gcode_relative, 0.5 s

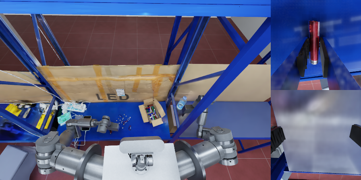R 408 -523 75, -2 1 -100, 2 -100 -1, 96. L 299 229 15, 0 0 -100, -21 -98 0, 15. Camera -128 36 1299, 57 -4 -82, -4 -100 1

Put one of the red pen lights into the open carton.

T2 G91 G1 X-0.3 Y-0.2 Z11.2 A0.0 B0.0 C0.0 S8.9
